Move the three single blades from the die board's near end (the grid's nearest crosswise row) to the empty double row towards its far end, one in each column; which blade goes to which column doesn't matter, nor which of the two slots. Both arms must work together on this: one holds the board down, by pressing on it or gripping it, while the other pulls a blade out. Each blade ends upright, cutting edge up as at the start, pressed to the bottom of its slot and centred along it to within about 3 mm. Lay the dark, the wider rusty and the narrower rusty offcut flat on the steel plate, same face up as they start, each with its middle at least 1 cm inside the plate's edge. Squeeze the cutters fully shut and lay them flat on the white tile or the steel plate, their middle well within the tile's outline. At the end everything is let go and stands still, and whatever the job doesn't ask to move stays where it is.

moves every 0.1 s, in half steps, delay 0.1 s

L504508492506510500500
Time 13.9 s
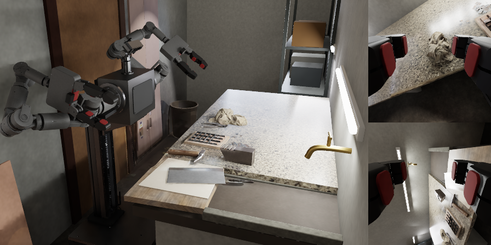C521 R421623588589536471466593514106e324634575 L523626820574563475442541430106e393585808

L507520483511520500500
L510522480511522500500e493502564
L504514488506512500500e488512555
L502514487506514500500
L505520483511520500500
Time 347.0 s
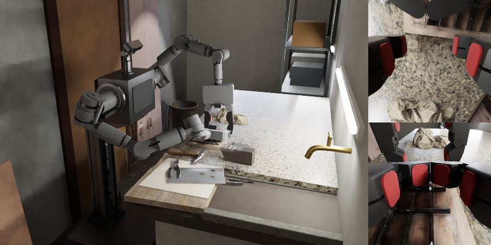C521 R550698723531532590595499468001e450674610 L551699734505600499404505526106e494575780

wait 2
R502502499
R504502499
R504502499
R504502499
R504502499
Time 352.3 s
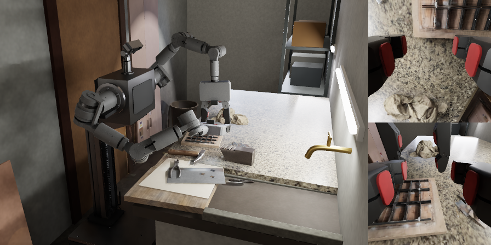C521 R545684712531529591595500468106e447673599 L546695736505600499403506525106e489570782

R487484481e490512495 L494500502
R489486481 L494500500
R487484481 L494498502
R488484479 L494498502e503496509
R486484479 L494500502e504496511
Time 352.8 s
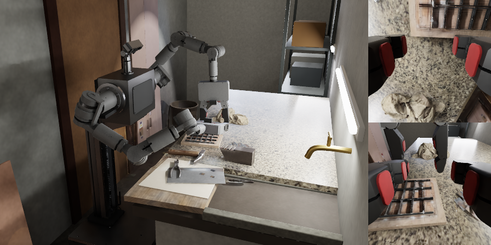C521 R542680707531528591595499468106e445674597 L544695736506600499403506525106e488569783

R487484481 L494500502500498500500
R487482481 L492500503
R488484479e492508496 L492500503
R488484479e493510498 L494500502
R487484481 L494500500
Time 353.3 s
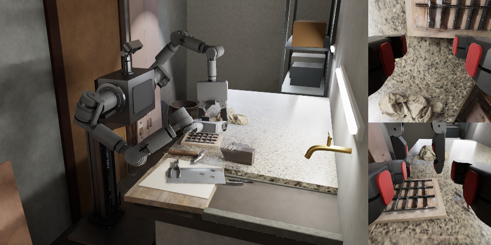C521 R538676702531527591595500468106e443675593 L542695737505600499403505524106e488568785

R487484481502500499500 L494500500500498500500
R487484481 L494498502
R487484481 L492500503
R486482479 L492500503
R488484479 L494500502
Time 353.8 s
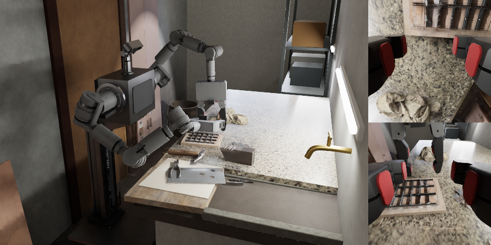C521 R535673697531527591595499468106e442675591 L541695738505600499403505523106e487567785

R486484479 L494500500500498500500
R487484481 L492500501
R487484481e497504499 L492500503
R487484481e497506499 L492500503
R487482481503500501500 L492500503
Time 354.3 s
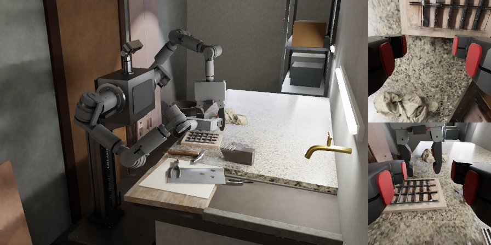C521 R531668692531526591595499468106e440675588 L539695738505600500403505522106e485566786

R486484479 L492498503499498498500e500494511
R488484479 L492498501e502494512
R487482481 L494500502
R487482481 L492500503
R488486485 L494500502
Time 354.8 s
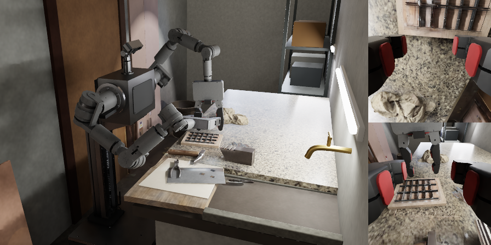C521 R528665686531526591595500468106e439675585 L537695739506600499402506521106e484565788

R495494493 L486500503500498500500
L477500506500496500500
L473498507
Re504508511 L473498507500496500500
Re504508511 L475500507
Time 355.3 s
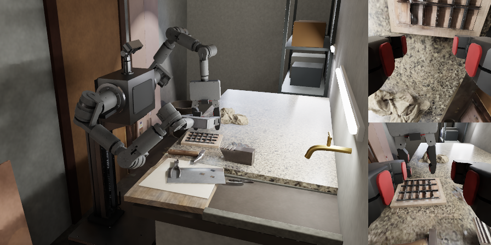C521 R527663685531526592595500468106e438674584 L532695740506600500402506519106e480563789

L473500507499496498500
L473500507
L475498507500496500500
L475498507
L472500506500496500500
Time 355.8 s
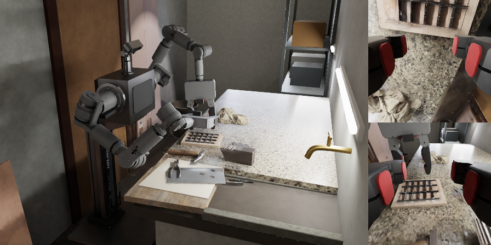C521 R527662685531526592595500468106e439675585 L524695743506600500401506515106e474560792

L472500506
L473500507499498498500
L473502507499496498500
L473500507
Re503506509 L473500507500496500500
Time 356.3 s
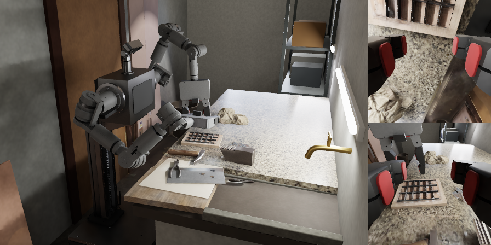C521 R527662685531526592595500468106e439675586 L517695744507600499401507512106e469558793

Re504506511 L480500505
L488510502
L491520503
L494526502
L497526499
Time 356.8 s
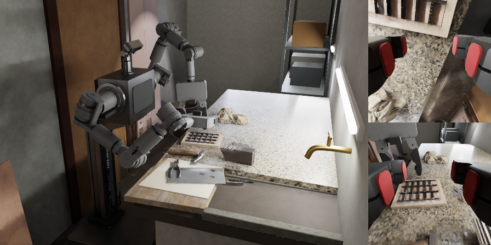C521 R527662685531526592595500468106e439675587 L513698745507600499401507511106e466557794

L499522498
L508512499
L516504497
L516502497
L516500498
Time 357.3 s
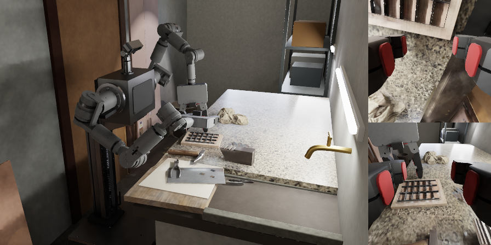C521 R527662685531526592595500468106e439675587 L515702745507600499401507510106e468558792

L511500500e518502504
L509500501e517502507
L513500502
Re503506509 L513500502
Re504506511 L511500500
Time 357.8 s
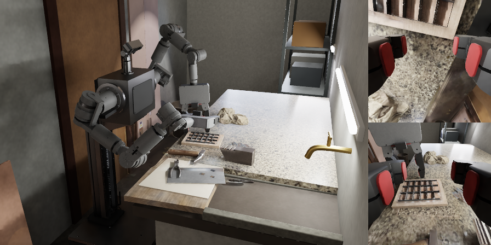C521 R527662685531526592595500468106e440675587 L518702745507600500401507511106e472559793

L511500502
L511500502
L507500502
L507500502
L509500501
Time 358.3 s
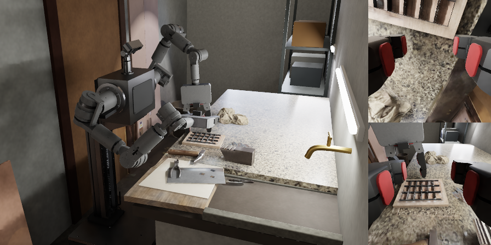C521 R527662685531526592595500468106e440676588 L520702745507600500401507511106e473559793

L509500501
L506500500
L504500501
L504500501
L505500502
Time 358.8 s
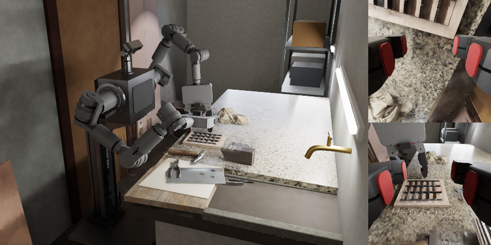C521 R527662685531526592595500468106e440676588 L522702746507600500401507511106e474559793

L505500502
L506500500
L506500500
L504500501
L504500501
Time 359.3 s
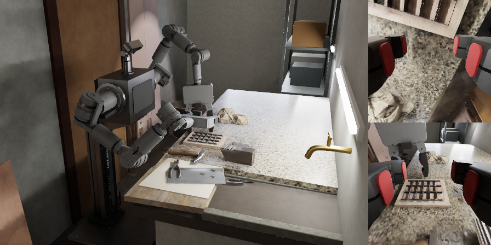C521 R527662685531526592595500468106e440676588 L523702746507600500401507511106e475560793

L507500502
L504500501
Re503506509 L504500501
Re503506509 L504500501
hold
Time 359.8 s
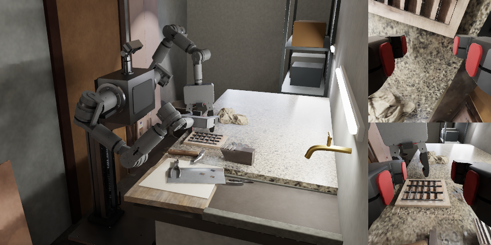C521 R527662685531526592595500468106e440676589 L524702746507600500401507511106e476560793

hold
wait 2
L503500501
L507500502
L507500502
L505500502
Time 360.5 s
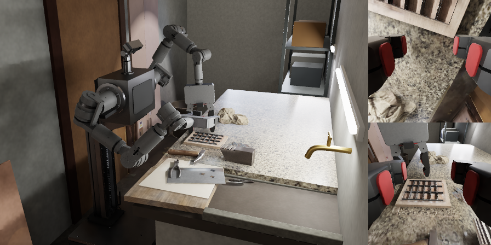C521 R527662685531526592595500468106e441676590 L525702746507600500401507511106e477560793

L505500502
L507500502
hold
L503500501
L504500501
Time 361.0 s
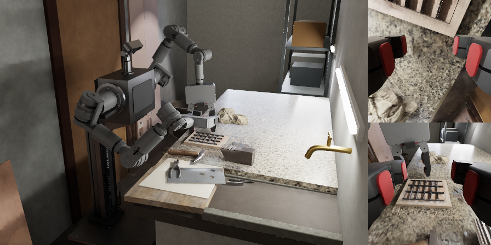C521 R527662685531526592595500468106e441676590 L526702747507600500401507511106e478560793

L505500502
L505500502
L504500501
L504500501
L505500502
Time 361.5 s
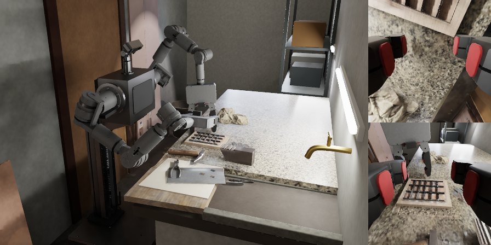C521 R527662685531526592595500468106e441676590 L528702747507600500401507511106e478560793

L504500501
hold
hold
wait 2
L493456517
L487414534
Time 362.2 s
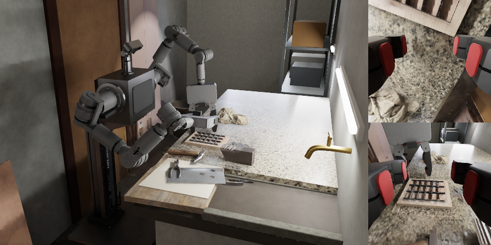C521 R527662685531526592595500468106e441676590 L528701748507600500401507511106e478560794

L496394542
L500394542
L503416533e470490523
L500438525e478494510
L500470511
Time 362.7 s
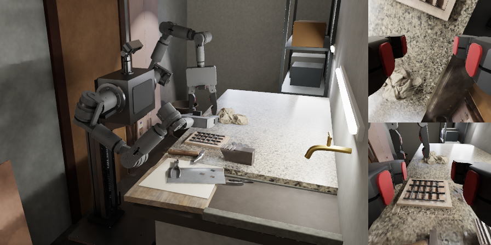C521 R527662685531526592595500468106e441676590 L528677757507600500401507510106e470556804

L499492503
hold
hold
hold
hold
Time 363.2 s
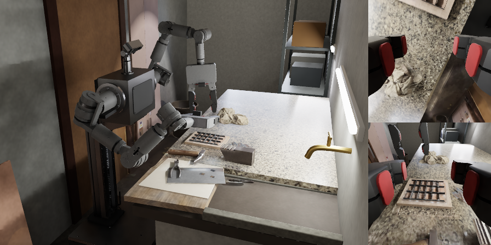C521 R527662685531526592595500468106e441676590 L528674758507600500401507511106e468555804

hold
hold
hold
hold
hold
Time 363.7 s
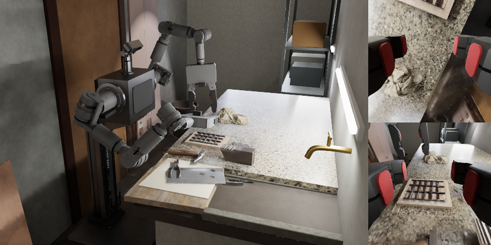C521 R527662685531526592595500468106e441676590 L528674758507600500401507511106e468555804

hold
hold
hold
hold
hold
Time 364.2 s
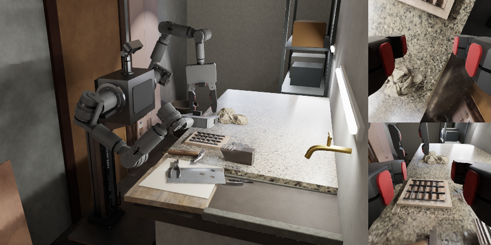C521 R527662685531526592595500468106e441676590 L528674758507600500401507511106e468555804

done
